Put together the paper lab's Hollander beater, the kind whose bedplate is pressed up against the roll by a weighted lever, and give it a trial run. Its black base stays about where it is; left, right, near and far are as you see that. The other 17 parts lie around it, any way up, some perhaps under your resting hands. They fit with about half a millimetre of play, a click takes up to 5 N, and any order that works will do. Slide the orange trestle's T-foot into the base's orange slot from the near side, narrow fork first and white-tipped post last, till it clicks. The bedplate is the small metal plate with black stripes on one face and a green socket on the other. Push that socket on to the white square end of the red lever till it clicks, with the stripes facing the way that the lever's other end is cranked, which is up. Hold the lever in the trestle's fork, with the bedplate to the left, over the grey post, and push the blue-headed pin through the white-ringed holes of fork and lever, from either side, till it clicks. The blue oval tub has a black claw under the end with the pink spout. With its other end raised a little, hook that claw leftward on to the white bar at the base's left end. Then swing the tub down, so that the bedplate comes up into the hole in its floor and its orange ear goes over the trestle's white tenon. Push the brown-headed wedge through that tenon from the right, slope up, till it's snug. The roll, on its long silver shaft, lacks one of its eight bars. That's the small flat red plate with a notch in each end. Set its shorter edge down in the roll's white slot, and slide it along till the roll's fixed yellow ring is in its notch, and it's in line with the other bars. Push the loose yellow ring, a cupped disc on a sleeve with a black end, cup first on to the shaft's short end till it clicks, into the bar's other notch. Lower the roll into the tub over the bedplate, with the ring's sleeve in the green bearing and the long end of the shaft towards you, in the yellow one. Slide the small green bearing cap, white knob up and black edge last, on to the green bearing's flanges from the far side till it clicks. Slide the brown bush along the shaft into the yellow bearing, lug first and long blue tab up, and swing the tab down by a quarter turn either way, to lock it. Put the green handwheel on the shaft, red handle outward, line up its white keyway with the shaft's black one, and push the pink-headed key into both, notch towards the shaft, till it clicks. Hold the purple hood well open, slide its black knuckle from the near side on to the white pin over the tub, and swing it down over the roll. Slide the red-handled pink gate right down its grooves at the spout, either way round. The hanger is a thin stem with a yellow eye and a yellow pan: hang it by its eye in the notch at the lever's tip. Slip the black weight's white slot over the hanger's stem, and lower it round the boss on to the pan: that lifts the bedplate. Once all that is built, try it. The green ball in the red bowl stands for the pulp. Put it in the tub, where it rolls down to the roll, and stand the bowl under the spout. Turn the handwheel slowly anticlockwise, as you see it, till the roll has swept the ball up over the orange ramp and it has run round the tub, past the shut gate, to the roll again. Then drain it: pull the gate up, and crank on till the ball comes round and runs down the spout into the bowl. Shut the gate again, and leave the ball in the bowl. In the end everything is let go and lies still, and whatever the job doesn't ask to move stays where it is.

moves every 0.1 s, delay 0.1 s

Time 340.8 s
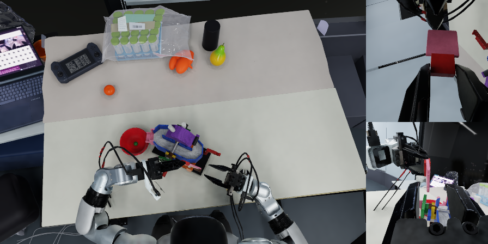C569 R518703289409472531535488593027e582718236 L503699294596518521478595520024e435706253

L500492501
L500493500
L500495500
L500497500
L500498501
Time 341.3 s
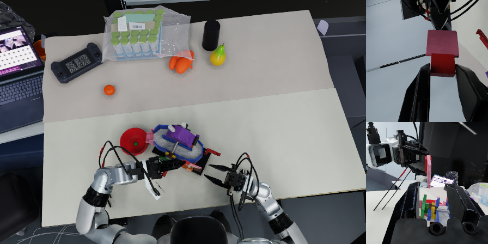C569 R518703289409472531535488593027e582718236 L503698294597516520480596521024e436706254

hold
hold
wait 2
R493498502500500501493
R486496504500500501493
R487497503
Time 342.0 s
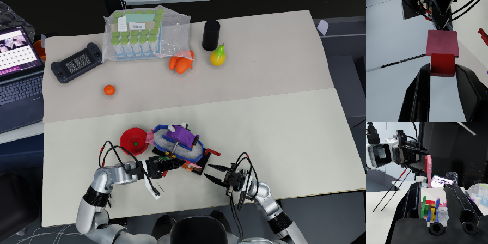C569 R516701290410470530535488593021e581719237 L503697294597516520480596521024e436706254

R489498503
R489498503
R489498503
R492499502
R493499502
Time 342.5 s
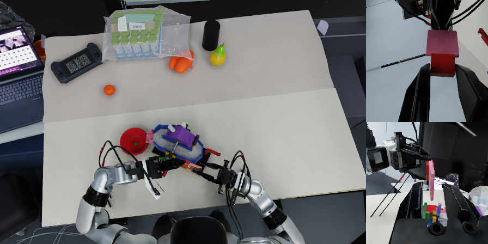C569 R511700291409471531535488593020e579720241 L503697294597516520480596521024e436706254

R493498502
R492498502
R494499501
R496500501500499500494
R497500501500499500494
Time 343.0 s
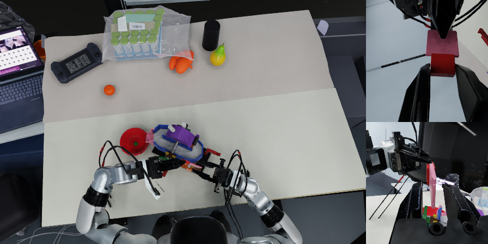C569 R509699292409471530535488593018e578721243 L503697294597516520480596521024e436706254

R498500501500500500483
R499501501500500499485
hold
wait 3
L500500499500500500518
L500500499500501500518
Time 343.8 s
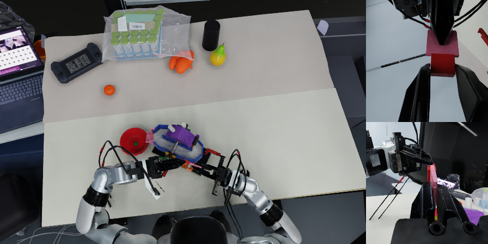C569 R508699292409471530534488593003e578721244 L503697294597516520480596521026e436706254

L500500499500501500514
hold
hold
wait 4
R500500500514504496498
R500499499527509491498
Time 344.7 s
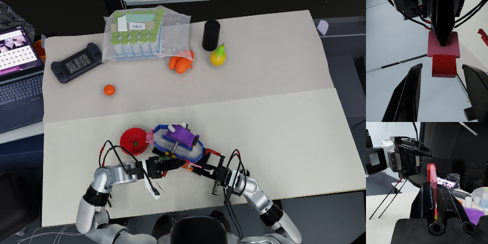C569 R508700292409471530535484592004e577722244 L503697294597516520480596521040e436706254

R500499499542514486498
R501499500549517483498
R501501500554518481498 L501500500
R500501500556518480498 L501500501500500501500
R500501499555518480498 L502500501501500502500
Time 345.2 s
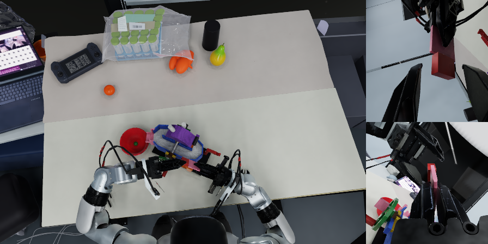C569 R508699292409471530540421546004e574725244 L503697294597516519480596521040e436706254

R500501500553518481498
R501501500543514484498 L501502501501500503500
R501501501533511488498 L502502501501501503500
R501500501520507493498e492505500 L501502501501501503500
R501499500511504497498 L500502501
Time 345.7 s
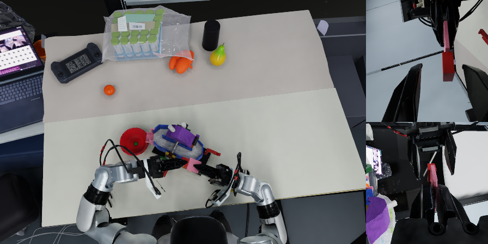C569 R508701293408473530523404482004e570727245 L504697294597518518478595523040e436705255

R501497499505501499498 L500502500
R501497499
R500496499
R500497499
R500497499
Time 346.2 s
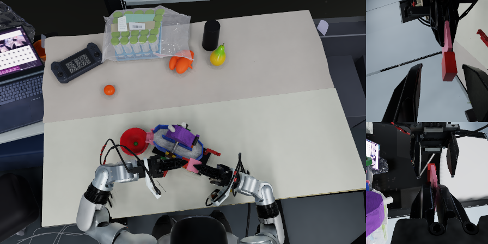C569 R508700292408473529522405479004e569728245 L504697294597519518477595523040e436705256

R500497499
R500498500
R500498500
hold
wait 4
L499501500500499500479
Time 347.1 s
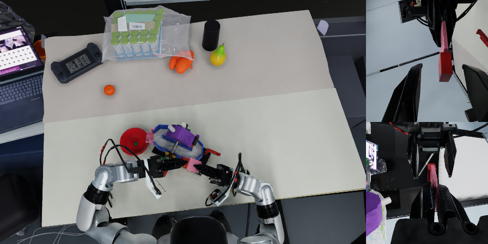C569 R508700292409472529523405479004e569728245 L504697294596519519477595523040e436705255

L499502500500499499479
L499502501500499499470
L499499501501499499480
L500500500500500499492
L500500500500500499492
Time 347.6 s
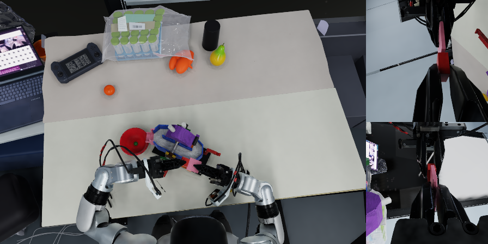C569 R508700292408472529523405479004e569728245 L503698294596519520477595523009e436705255

L500500500500500499492
hold
hold
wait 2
R500500500500500501516
R500500500500500501516
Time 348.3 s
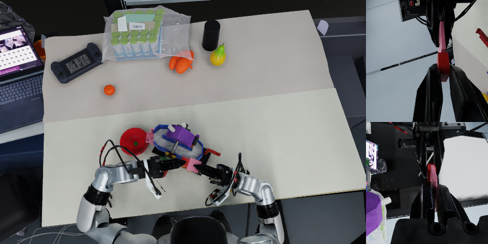C569 R508699292409471529523405479007e569728245 L503698294596518520478595523009e436706255

R500501500500500500511
R500503500
R500503501
R501502501
R501502501
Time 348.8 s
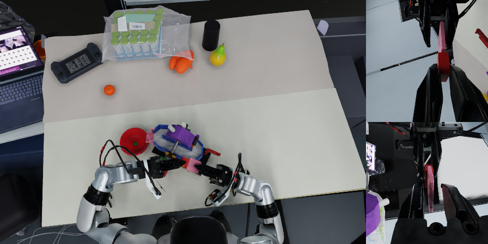C569 R508699292409471529524405479018e569727245 L503698294596518519477595523009e436706255

R509503499
R517505497
R529510494497503500500 L500494510507499508492
R537511491495505500500 L500488519514498516492
R544521485481513503508 L489493524518494530492
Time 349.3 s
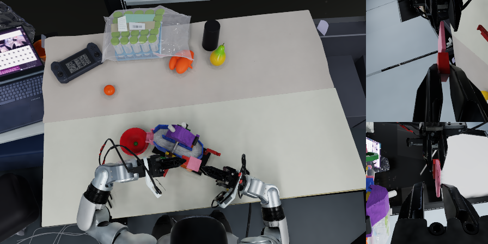C569 R516705291409475533520404483018e572725237 L504694297595523522471590532009e436701257

R548528481469521505508 L477504526518490539492
R544529480461523509508 L466512527516488544492
R539525483459521511505 L461515528513486545492
R534525486458520515506 L455522532508483546492
R530526487458520518500 L451526535504481547492
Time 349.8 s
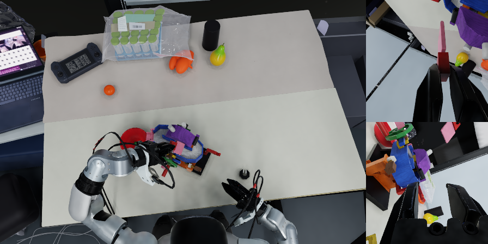C569 R538722282430503571535414538032e576715210 L488697310553570548415538538009e440685265

R526527488459519523506 L452535542497477543492
R523529488458518526505 L455542546492473539492
R518531492460516530500 L469538536492477526492
R514532494461516533500 L480528525495483515492
R507529498468513532500 L488515513499491507492
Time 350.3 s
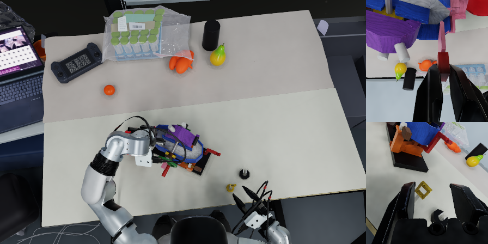C569 R546734278444524579572468561037e576707202 L476711324506587548401501510009e446681272

R503528500474510529500 L493509507500495504492
R499520503483506521500 L496503503501498502492
R497515502489504515500 L498500502
R497509500494502508500 L498498501
R498505498496501504500 L498498502
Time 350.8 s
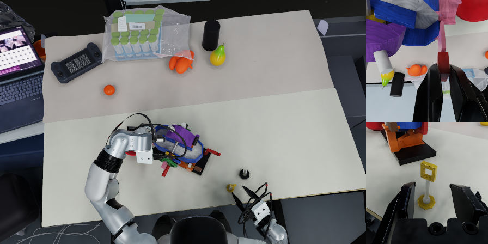C569 R546740280444526579581499558037e577708204 L474713325503588548400500507009e447682273

R499503497 L499498502
R499502497 L498498502
R499501497 L499498501
R499501497 L500498501
R499501498 L500498501
